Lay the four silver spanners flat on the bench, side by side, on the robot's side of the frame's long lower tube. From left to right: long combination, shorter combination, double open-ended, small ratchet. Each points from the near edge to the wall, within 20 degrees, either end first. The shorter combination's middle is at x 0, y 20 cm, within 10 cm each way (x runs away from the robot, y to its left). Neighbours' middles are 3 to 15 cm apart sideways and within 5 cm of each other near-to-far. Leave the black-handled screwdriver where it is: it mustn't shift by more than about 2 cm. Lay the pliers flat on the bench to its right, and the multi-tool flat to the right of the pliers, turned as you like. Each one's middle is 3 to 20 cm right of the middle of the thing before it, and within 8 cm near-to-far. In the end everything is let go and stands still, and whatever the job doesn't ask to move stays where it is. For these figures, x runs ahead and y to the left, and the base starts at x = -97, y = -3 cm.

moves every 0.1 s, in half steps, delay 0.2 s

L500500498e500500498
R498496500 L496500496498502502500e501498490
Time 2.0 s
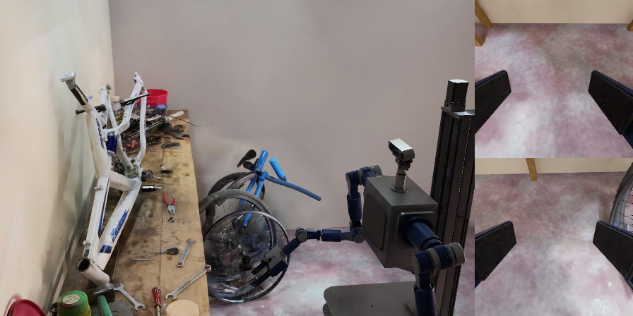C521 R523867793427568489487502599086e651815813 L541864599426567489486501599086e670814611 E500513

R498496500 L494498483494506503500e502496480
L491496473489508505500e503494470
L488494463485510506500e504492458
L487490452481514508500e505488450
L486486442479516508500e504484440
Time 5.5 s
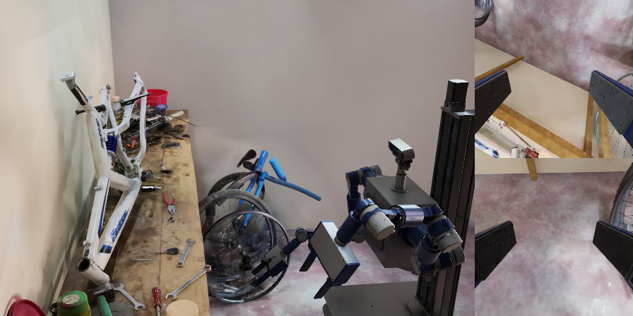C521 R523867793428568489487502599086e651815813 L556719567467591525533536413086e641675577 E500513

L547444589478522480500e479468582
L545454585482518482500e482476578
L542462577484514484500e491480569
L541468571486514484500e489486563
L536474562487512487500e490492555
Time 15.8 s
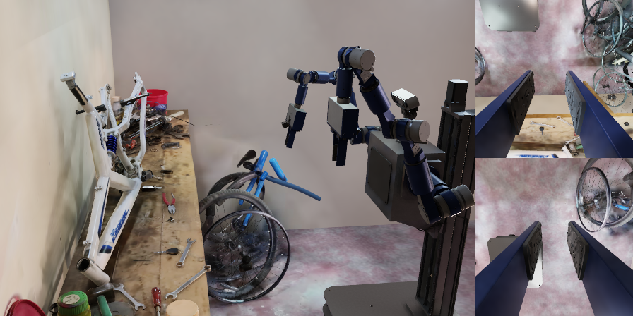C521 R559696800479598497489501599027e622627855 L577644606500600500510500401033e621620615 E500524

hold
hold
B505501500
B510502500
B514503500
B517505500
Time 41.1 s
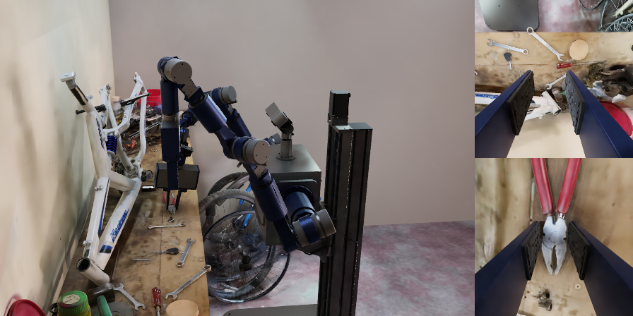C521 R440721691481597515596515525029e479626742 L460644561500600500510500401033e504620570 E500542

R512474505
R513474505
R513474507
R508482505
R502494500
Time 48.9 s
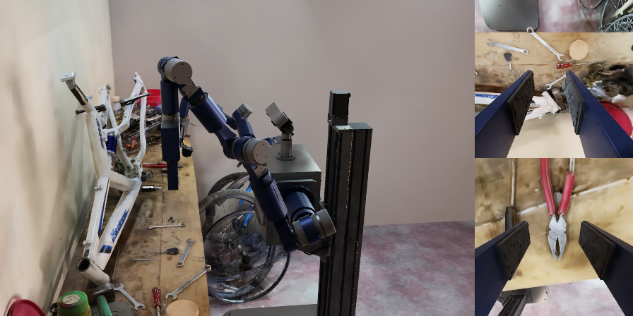C521 R426711801473596491513513598054e500674833 L460644561500600500510500401033e504620570 E500542

R446460418519504530500e481432472
R451464398518500534500e478424463
R460474381514494534500e476424457
R476488371511488531500e477426451
R492506366507484527500e478428445
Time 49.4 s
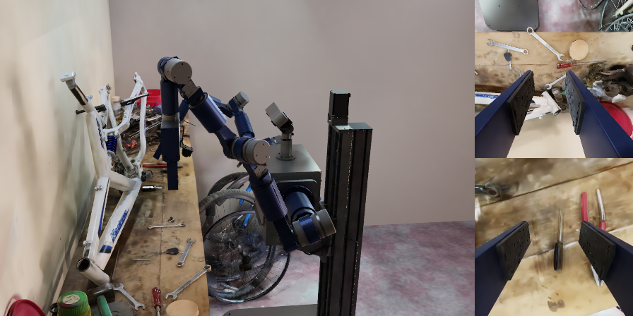C521 R413701780448585507515502599054e495657826 L460644561500600500510500401033e504620570 E500542

R508522370504482521500e478434443
R521534382501482514500e480442444
R531542399501482508500e483452448
R535542421502482504500e487462454
R528534447500488502500e493474469
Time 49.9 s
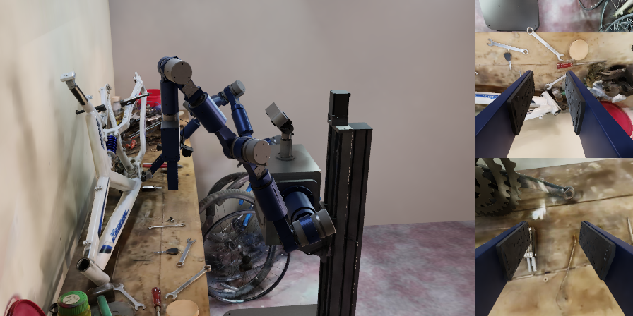C521 R414705746432573501502501600054e490641813 L460644561500600500510500401033e504620570 E500542

R519522470500494500500e496484481
R507508489e499494494
hold
hold
hold
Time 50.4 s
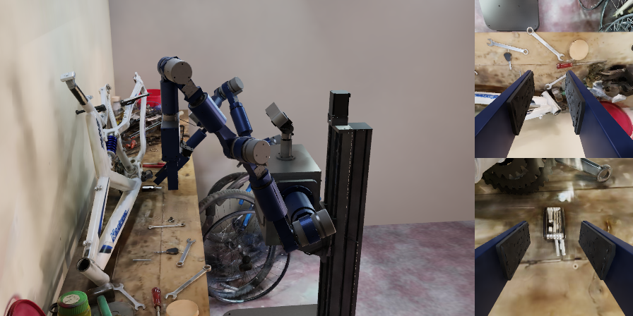C521 R419712736431572496494500600054e487636806 L460644561500600500510500401033e504620570 E500542

hold
R492508499498498500500
R482516498498496500500
R480518498500496500500e503490492
R480518498500496500500e505482487
R480518498
R480520498500496500500
R484516498
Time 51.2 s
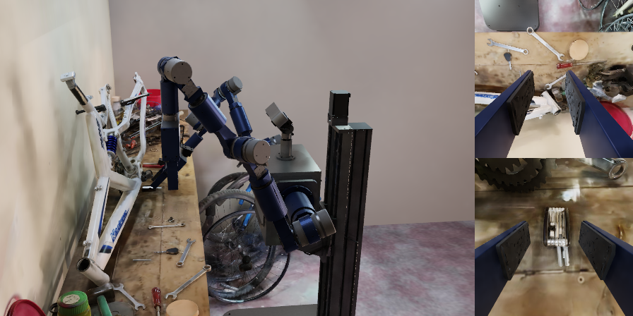C521 R415716735431572493490501600054e487636806 L460644561500600500510500401033e504620570 E500542

R486512499
R488512499
R490510499e499492492
R494506499e503490492
R496504502500500500460
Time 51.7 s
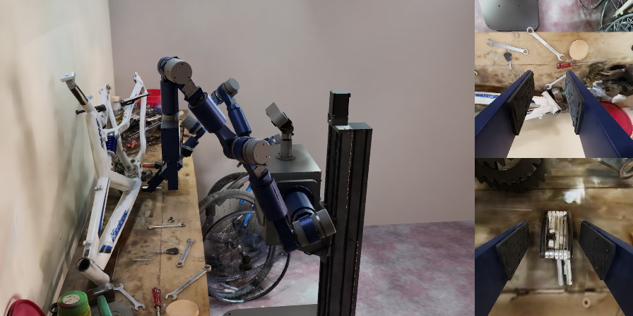C521 R411720735431572491489501599054e484638805 L460644561500600500510500401033e504620570 E500542

R498500500500500500460
R500500498500498500468
R500500500500500500468
R500500500500500500468
R510490501
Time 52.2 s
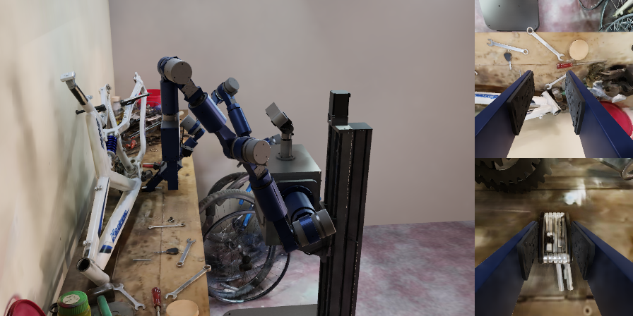C521 R410720735431572491488501599033e485637804 L460644561500600500510500401033e504620570 E500542

R518482502
R520480502
R518478502
R510484501
R512484501
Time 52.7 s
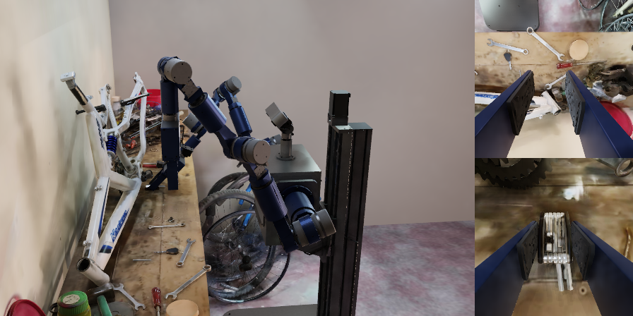C521 R414718736432573492488500599033e487635805 L460644561500600500510500401033e504620570 E500542

R518482502e524480501
R518478502e526478501
R518476502
R512486501
R504494500
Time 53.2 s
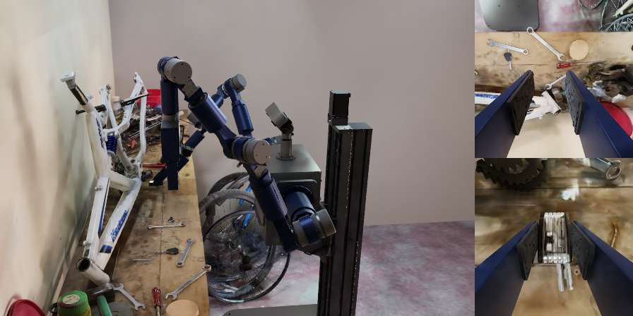C521 R418714736432573492489501599033e491632806 L460644561500600500510500401032e504620570 E500542

hold
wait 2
R491490509500502502490e501506508
R468470533499508508490e505522529
R442446570498516516490e509542551
R428430611498524520490e513564570
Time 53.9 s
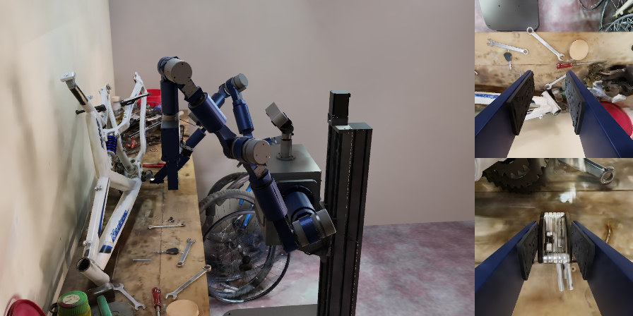C521 R417711738430572493490500599033e493633808 L460644561500600500510500401032e504620570 E500542

R425430653498534520490e518586578
R435444690498542516490e520604579
R458470719497550508490e522616573
R490506728494554499490e524624561
R519542719493552491490e525624547
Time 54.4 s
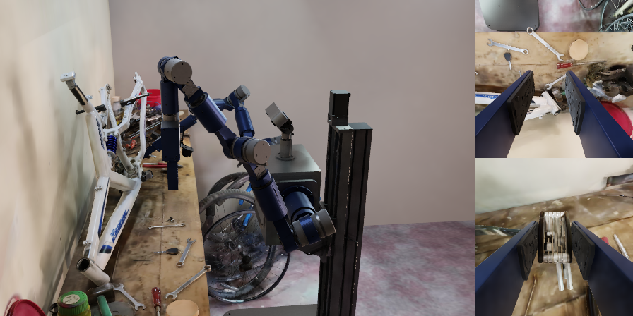C521 R400695776421560515519500598033e497653825 L460644561500600500510500401032e504620570 E500542

R540568693492548483490e523616533
R552578652490540481490e518600520
R549570606490530483490e515576510
R532544558493518489490e508546503
R514516522498506496490e504516500
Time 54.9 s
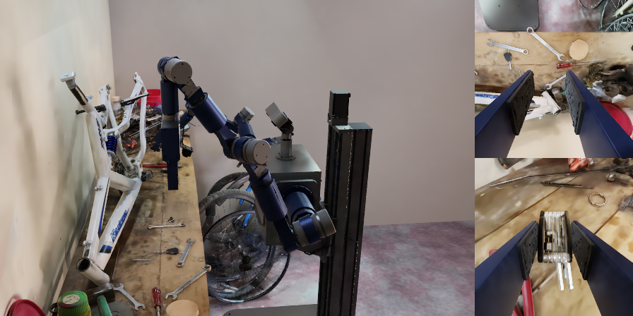C521 R408709826442570541558500581033e503681835 L460644561500600500510500401032e504620570 E500542

R504504504
R500500500
hold
hold
R498510500
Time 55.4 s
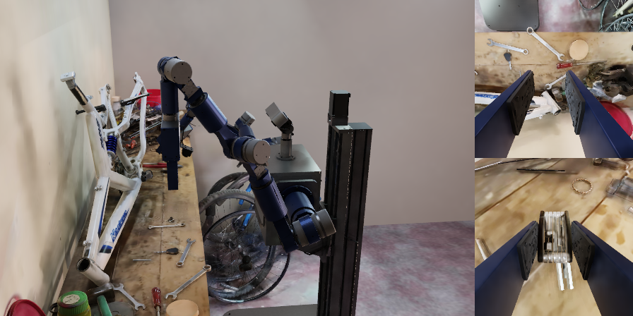C521 R411713832446572543562499578033e504687836 L460644561500600500510500401032e504620570 E500542

R498522500
R500528500
R500530498
R498520500
R498514500
R500510500
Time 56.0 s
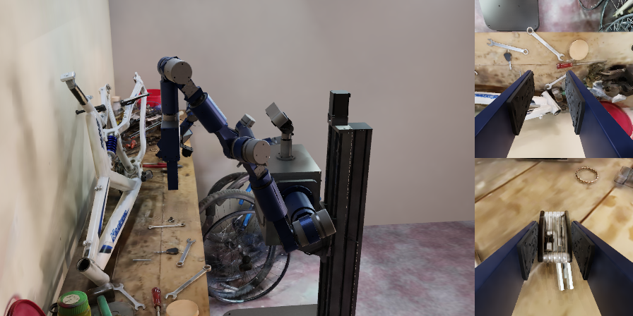C521 R410719831446572543562499578033e505690836 L460644561500600500510500401032e504620570 E500542

R500508500
R500506500
R500502500498502500514
R500500500498502500512
R500498498500500500507
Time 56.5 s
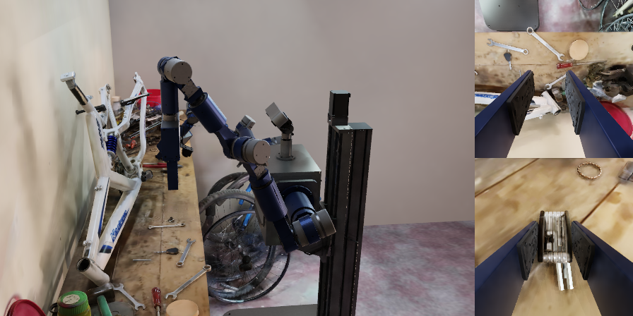C521 R410720831446572543562500578035e505692836 L460644561500600500510500401032e504620570 E500542

hold
hold
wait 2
R507492495
R513482489
R515480488
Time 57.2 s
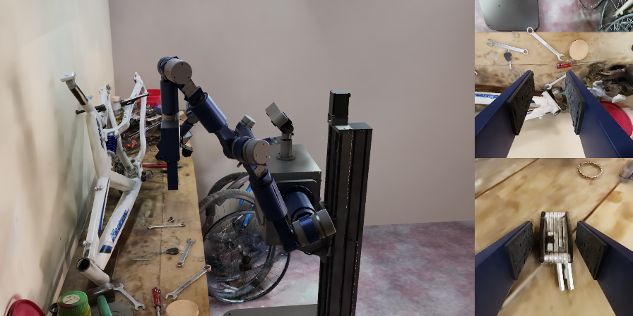C521 R410720831446572543563500578045e505692836 L460644561500600500510500401032e504620570 E500542

R513478487
R515478488
R511484493
R509484493500500500505
R513480489500500500505
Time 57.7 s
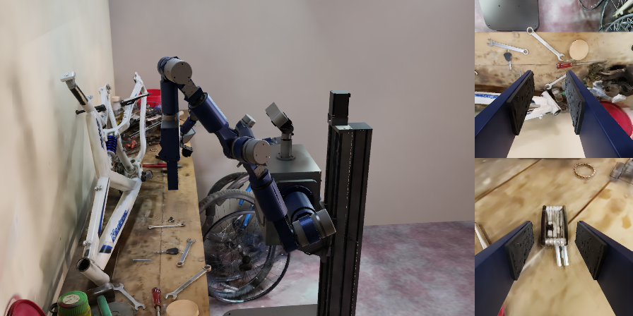C521 R414716828447573543563500578045e504690836 L460644561500600500510500401032e504620570 E500542

R513478489
R507488495
R502496498
hold
hold
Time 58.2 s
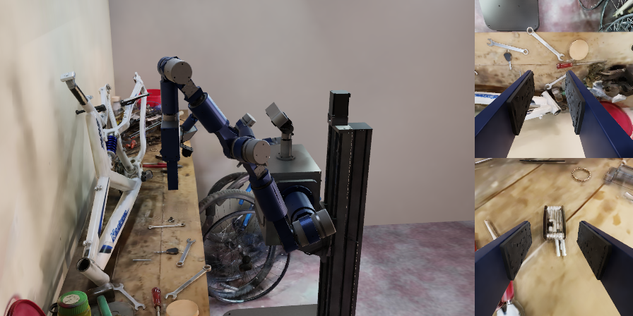C521 R417713826446573543563500578050e504688836 L460644561500600500510500401032e504620570 E500542

hold
R508482503e500498500
R530448505e498492500
R556416506e496488500
R576404508e494484499
R574420506e496486500
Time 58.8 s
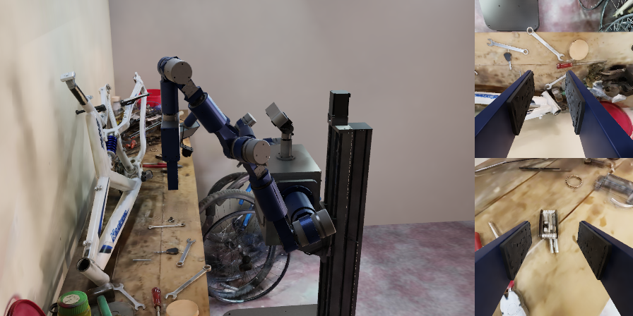C521 R421705827447573543563500578050e504687836 L460644561500600500510500401032e504620570 E500542

R552450504e498488500
R522480502e500496500
R504496500
hold
hold
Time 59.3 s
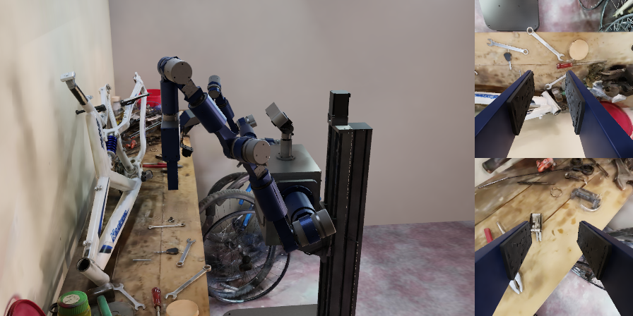C521 R434691828446572543563500578050e503684836 L460644561500600500510500401032e504620570 E500542

hold
L496504500500502500500e500500502
L484514496500510500500e496502504
L469528493500518500500e491504505
L455542489500524500500e489508509
L445558488502530500500e487510511
L439572485502536500500e487510511
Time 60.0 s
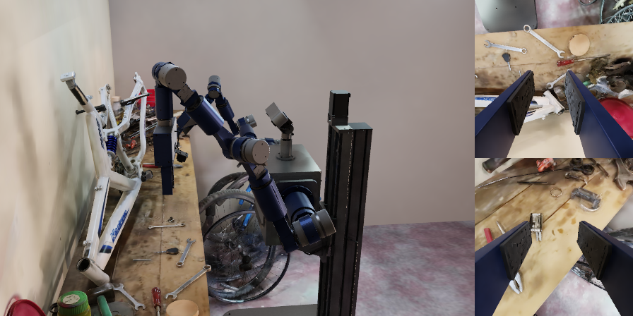C521 R434691828446572543563500578050e503685836 L455648560500600500501500400032e503621571 E500542

L437582485502540500500e484512514
L437594483502540500500e482514516
L441604484502540502500e484512518
L449608485500542502500e486512521
L458608483498540500500e482516516
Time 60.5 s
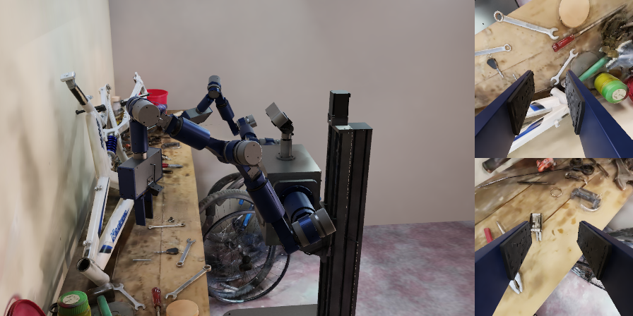C521 R434691828446572543563500578050e503685836 L439670556500600502465502406032e499624575 E500542

L467610484498538500500e482518514
L477606486500534500500e486514517
L485596486498530500500e486514515
L491586487498526500500e489512513
L497566490498522500500e491508509
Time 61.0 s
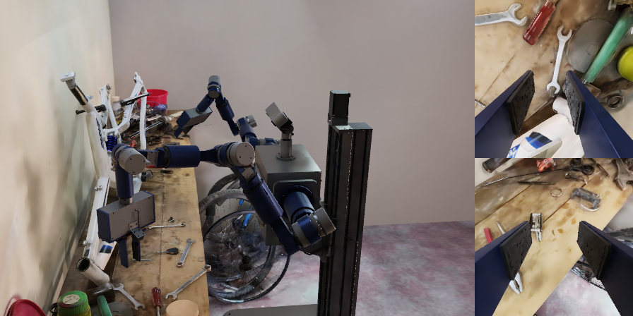C521 R434691828446572543563500578050e503685836 L430698551500600501434500425032e495628579 E500542

L501550492498516500500e493506507
L500528496498508500500e495504506
L500510500e498502502
hold
hold
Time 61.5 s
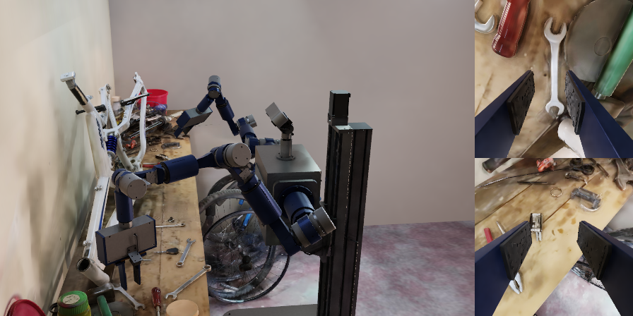C521 R434691828446572543563500578050e503685836 L429712549500600499424500435032e493630581 E500542

hold
hold
L494510503502500500491
L489520507502500500491
L487524509
L487524509
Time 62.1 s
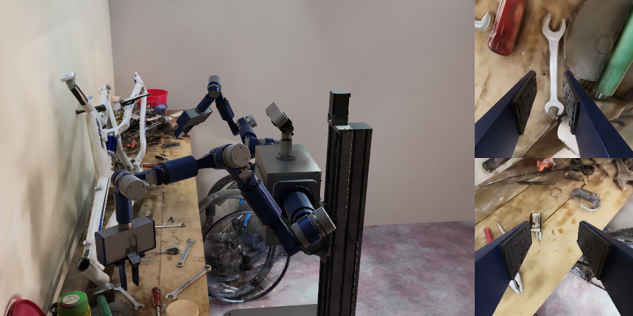C521 R434691828446572543563500578050e503685836 L428714550500600500423500436026e492631581 E500542

L489520509
L496522504
L498526500
L500520500
L500514502
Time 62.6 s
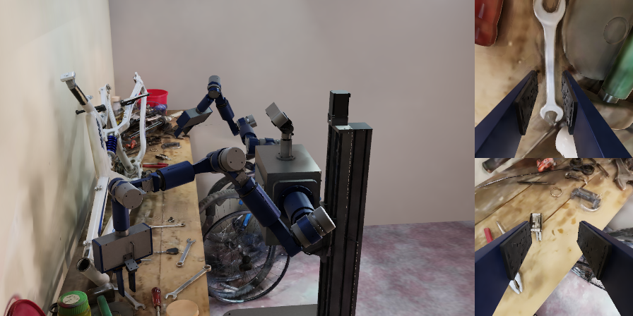C521 R434691828446572543563500578050e503685836 L426720551500600500424500436025e490634582 E500542

L500510502
L500506500
L500502500500498500476
L500502500500498500476
L500500500500500500490
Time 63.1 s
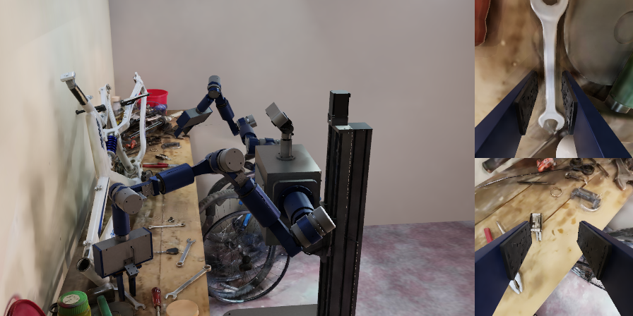C521 R434691828446572543563500578050e503685836 L426723552500600500424500435018e490634582 E500542

L500500500500500500490
L500500500500500500490
L500488500
L500476500
L500482500
L510486501
L522486502
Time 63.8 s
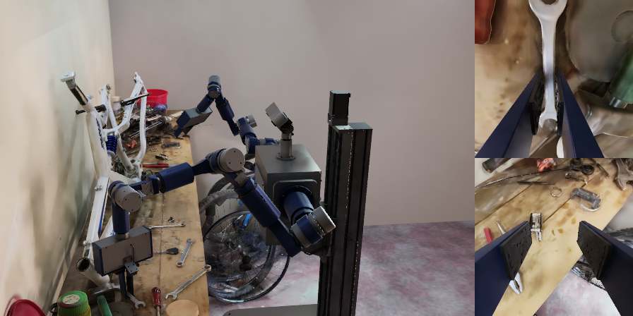C521 R434691828446572543563500578050e503685836 L426721552500600500423500436011e490634582 E500542

L524482503
L522482502
L522482502
L524484503
L522484502
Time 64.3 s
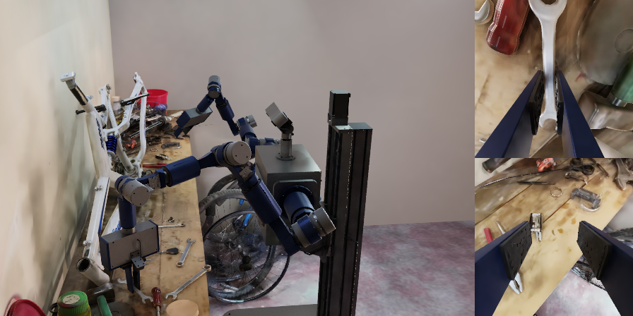C521 R434691828446572543563500578050e503685836 L431717553500600500424500435011e494629584 E500542

L522482502
L512488501
L502496500
hold
hold
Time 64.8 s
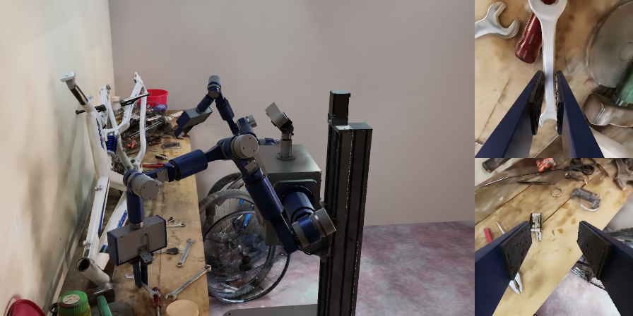C521 R434691828446572543563500578050e503685836 L436714553500600500424500435011e498626586 E500542

Le500500500
L497498508500498500490e500500502
L494498517500494500490e500500504
L489498525498492500490e499502508
L486498533498490500490e499502510
L485498543498488500490e499504512
L485498549498486500490e499504514
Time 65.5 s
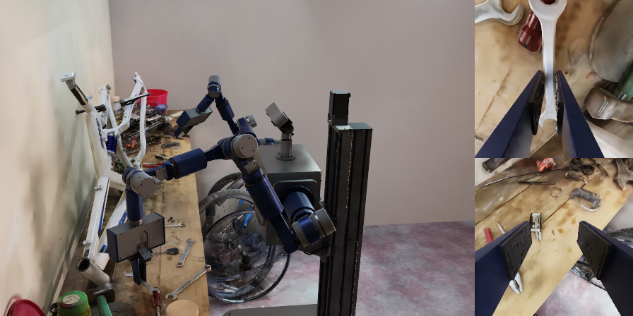C521 R434691828446572543563500578050e503685836 L434714557500600499427499431011e498626588 E500542

L484498557498484500490e498504516
L483498563498482500490e498506518
L485498567498480500490e500506520
L486500573498478500490e500506520
L490500577498478502490e502506520
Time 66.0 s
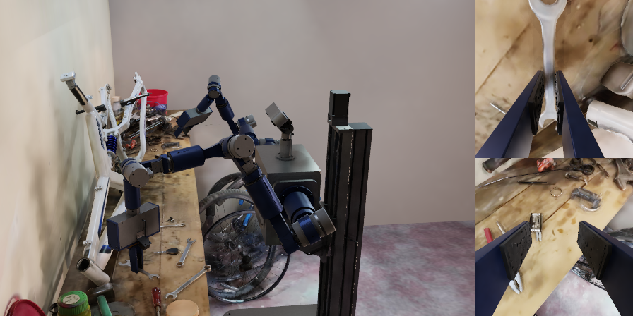C521 R434691828446572543563500578050e503685836 L429713572500600498439498421011e498627592 E500542

L493500580498478502490e504504523
L495500584498478500490e500508522
L497502586498476500490e500508522
L503504589500476502490e502508522
L505502589500476502490e506506523
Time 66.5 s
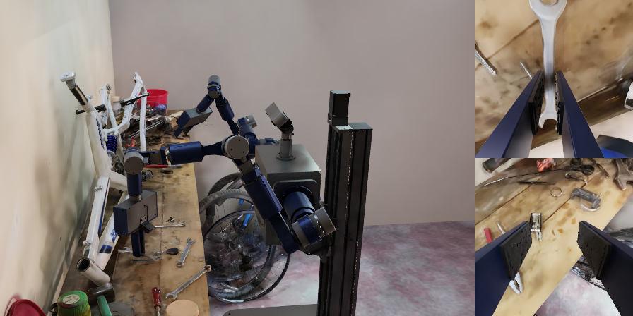C521 R434691828446572543563500578050e503685836 L427713593500600496459496409011e499628597 E500542

L509500585500476500490e502508520
L511502586502478502490e504506521
L516504580502478502490e506504519
L518500578502478500490e504506519
L520500575502478500490e502508518
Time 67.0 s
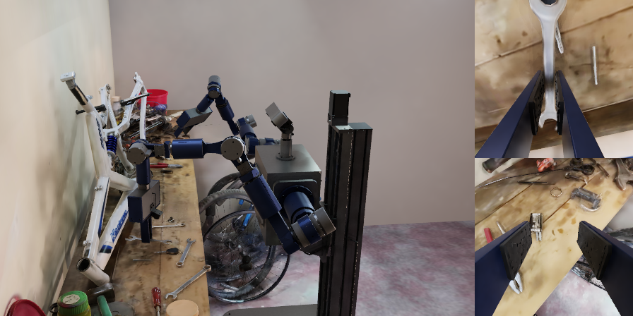C521 R434691828446572543563500578050e503685836 L430714617500600497481497402011e499631603 E500542

L521502569502480500490e502506516
L521502563502482500490e502506514
L520500556502482500490e501506512
L519500548502484500490e501506512
L516500540502488498490e501506510
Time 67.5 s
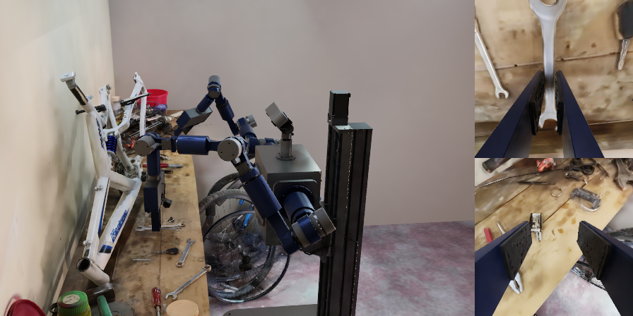C521 R434691828446572543563500578050e503685836 L435714635499600499501499400011e500632607 E500542

L513500532500490498490e499506508
L512500523500492500490e500502504
L507500513e502498502
L502500504e500500502
hold
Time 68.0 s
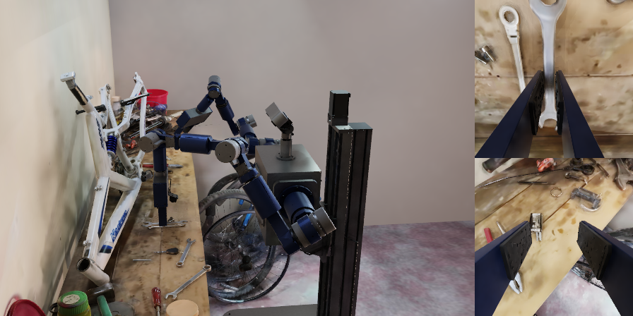C521 R434691828446572543563500578050e503685836 L439715644500600500510500401011e500633609 E500542

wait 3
L500510500
L498522500
L498528502
L500526502
L500520500
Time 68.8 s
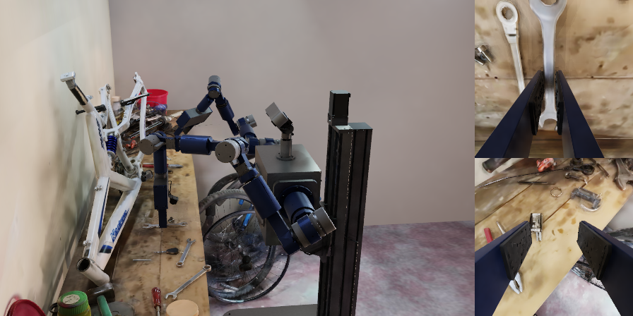C521 R434691828446572543563500578050e503685836 L438717645499600500511500401011e500633609 E500542

L500514500
L500512500
L500508500
L500506500
L500502500500500498514
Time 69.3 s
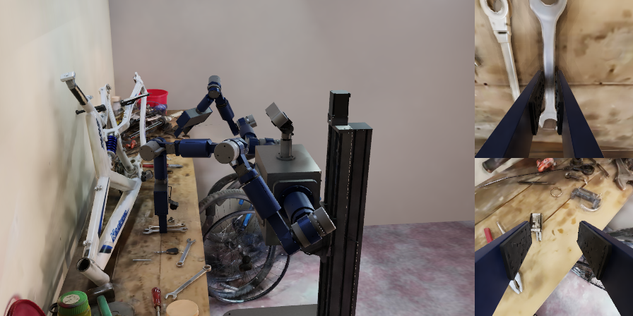C521 R434691828446572543563500578050e503685836 L438722645499600500511500401011e500634610 E500542

L500500500500500498513
hold
hold
hold
hold
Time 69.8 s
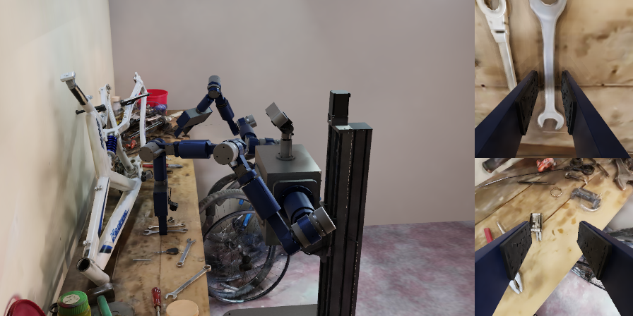C521 R434691828446572543563500578050e503685836 L438723645500600500511500401024e499635610 E500542

L500488500
L500476500
L500470500
L500472500
L500472500500500502507
L500472500500500500507
L500482500
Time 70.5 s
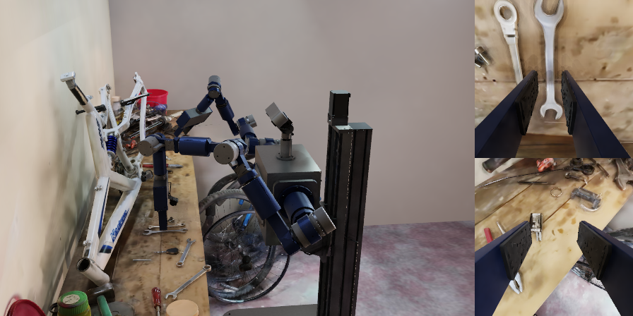C521 R434691828446572543563500578050e503685836 L438717645500600499511499401026e500635610 E500542

L500496498
hold
hold
hold
hold
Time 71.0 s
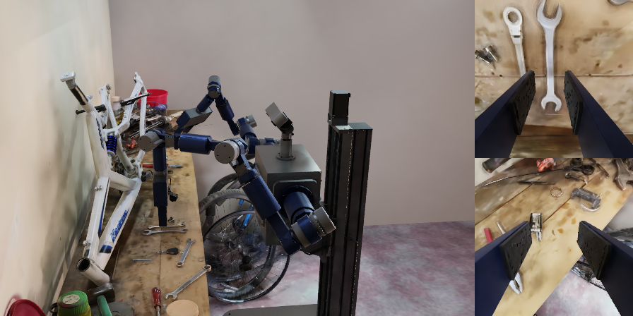C521 R434691828446572543563500578050e503685836 L438714645500600499511499401030e500634609 E500542

L502498496500496500500e506492499
L508498485498482500500e514484500
L515498471498464502500e526472499
L525498456496450502500e540462498
L532494447496438500500e548458501
L538496442498430502500e554458502
L545496436498424504500e564454501
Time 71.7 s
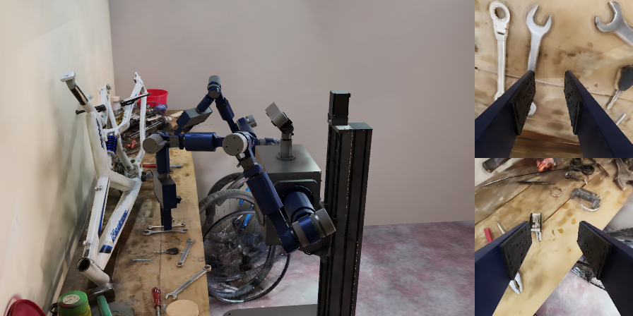C521 R434691828446572543563500578050e503685836 L443715637501600497541497409030e507628609 E500542

L549494439500422502500e564460501
L550494443502424502500e564464503
L549496451502430504500e562468501
L544498462504440504500e554476502
L533498473504454502500e542482502
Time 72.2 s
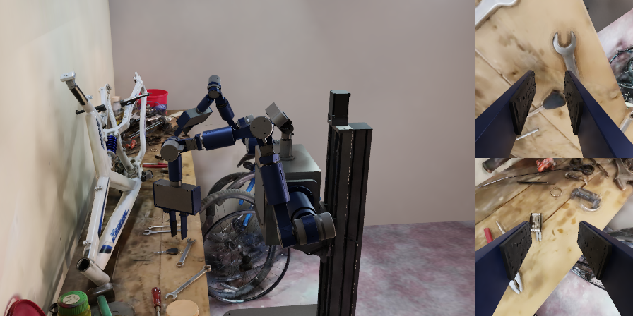C521 R434691828446572543563500578050e503685836 L456714621502600497591497458030e521618610 E500542

L520498484502474502500e524490501
L507498495500492502500e510496499
hold
hold
hold
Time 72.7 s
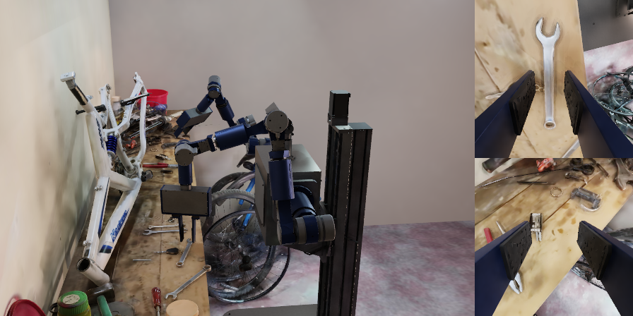C521 R434691828446572543563500578050e503685836 L462714616500600499599500486030e530614609 E500542

hold
L491498467e492494481
L482496404e481484450
L485500392e480484444
L496502447e489492471
L499500490
hold
